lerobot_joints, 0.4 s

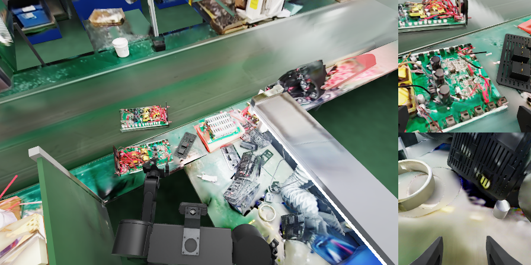R joints 59 39 12 -135 -73 -66 -38, 77 -400 39, 64 -60 -47, -68 -73 -1, 39. L joints -1 -5 1 112 6 1 -43, 448 221 96, 93 -2 -38, -1 -100 2, 99. Camera -86 -9 1227, 56 0 -83, 5 -100 3
{"right_j1.pos": 59.2, "right_j2.pos": 39.3, "right_j3.pos": 12.3, "right_j4.pos": -134.8, "right_j5.pos": -72.9, "right_j6.pos": -65.9, "right_j7.pos": -38.1, "right_grip.pos": 39, "left_j1.pos": -1.2, "left_j2.pos": -4.6, "left_j3.pos": 1.4, "left_j4.pos": 112.0, "left_j5.pos": 6.2, "left_j6.pos": 0.8, "left_j7.pos": -43.3, "left_grip.pos": 99}

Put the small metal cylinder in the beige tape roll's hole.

{"right_j1.pos": 60.0, "right_j2.pos": 37.2, "right_j3.pos": 9.7, "right_j4.pos": -133.8, "right_j5.pos": -74.3, "right_j6.pos": -65.2, "right_j7.pos": -38.2, "right_grip.pos": 40, "left_j1.pos": -1.4, "left_j2.pos": -4.6, "left_j3.pos": 1.4, "left_j4.pos": 111.9, "left_j5.pos": 6.2, "left_j6.pos": 0.7, "left_j7.pos": -42.9, "left_grip.pos": 99}
